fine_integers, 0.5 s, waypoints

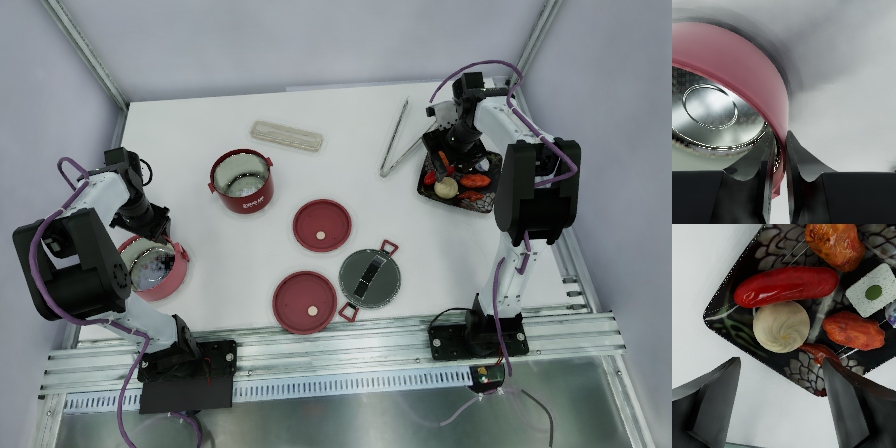R 389 -310 87, 22 7 -97, 32 -95 0, 70. L 275 385 57, 8 23 -97, 92 -40 -2, 10. Camera -151 -8 888, 46 -2 -89, -7 -100 -2
38880,-31029,8719,-30411,-5046,-3624,7047,27537,38468,5710,-24898,-16230,-2911,977

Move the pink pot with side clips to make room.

38856,-31029,8692,-30425,-5022,-3630,7012,25800,33925,12364,-27028,-12986,-3294,0
